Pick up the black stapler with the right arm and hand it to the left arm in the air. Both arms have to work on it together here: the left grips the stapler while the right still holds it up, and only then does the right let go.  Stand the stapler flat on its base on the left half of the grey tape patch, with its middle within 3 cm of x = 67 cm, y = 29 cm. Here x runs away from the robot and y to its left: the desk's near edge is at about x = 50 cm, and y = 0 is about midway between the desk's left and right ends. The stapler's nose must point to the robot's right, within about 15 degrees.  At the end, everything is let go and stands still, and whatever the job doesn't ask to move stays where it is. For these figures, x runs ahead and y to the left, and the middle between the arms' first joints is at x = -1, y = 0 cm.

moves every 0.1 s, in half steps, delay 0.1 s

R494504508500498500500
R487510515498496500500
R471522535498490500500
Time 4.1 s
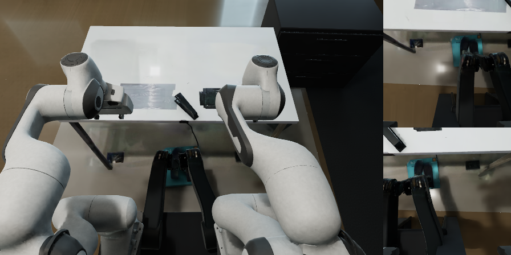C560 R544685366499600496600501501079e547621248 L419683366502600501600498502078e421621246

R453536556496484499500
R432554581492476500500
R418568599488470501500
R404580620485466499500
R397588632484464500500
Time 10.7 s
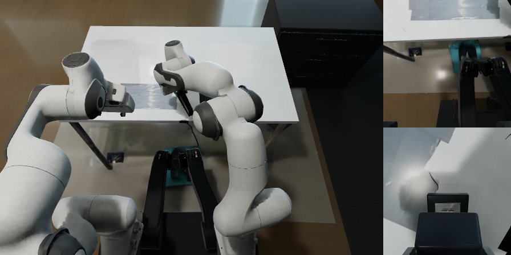C560 R482740441510598481591498541034e524646348 L421683371502600507600499493078e420620248

R500438490499596504490 L566580612515560495500
R500452490497600505490 L571588621515564493500
R500468490497604505490 L572590629516568490500
R502478489497604505490 L574590637516570488500
R501484487499602504490 L575586641515570486500
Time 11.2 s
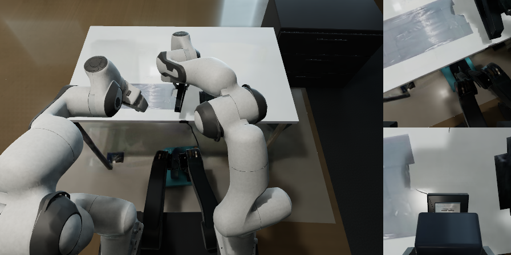C560 R483731443496598480596498474034e525642345 L434697393511597521588500452078e417614269

R501488485499600504490 L574582643515570486500
R502488483501594504490 L570580638513564487500
R504486481501588504490 L565576633513562487500
R504484481501578504490 L558568618511554487500
R503484479499568504490 L551560607510548490500
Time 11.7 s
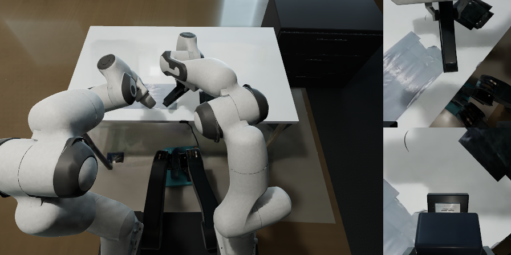C560 R483731444487598486566498425034e525640344 L446709414531593521560498420078e421613295

R503484479499552506490 L539546583508534492500
R504486481499540506490 L531536563505526495500
R504486481501526506490 L521522538501516496500
R504486481501516506490 L515512521499510496500
R504486481501512506490 L513506511499506496500
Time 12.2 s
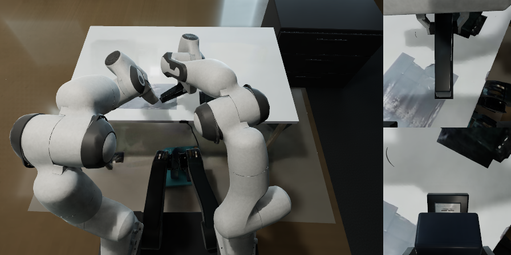C560 R483731444484598489549498413034e525638342 L450715424536591521548501412078e425616308

R501486479499510506490 L510506506499506496500
R502486481499508506490 L509508504497504497500
R502486481501508506490 L509508504497504497500
R502486481501506506490 L509508504
R502486481501506506490 L509508504
R502486481499506506490 L509508504
R502484481499506506490 L509508504
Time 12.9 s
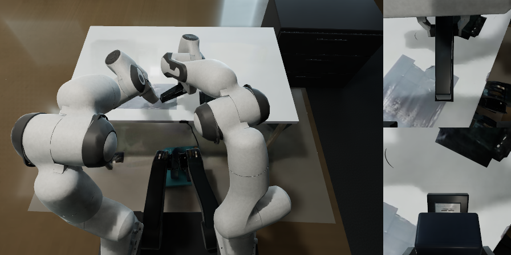C560 R483731444484598489548498412034e525638342 L451715425537591520547500412078e426616309

R502486481499508506490 L507508505
R502484481499508506490 L503508505
R502486481499506506490 L501508506
R502486481501506506490 L501504504
R502486481501506506490 L500504502
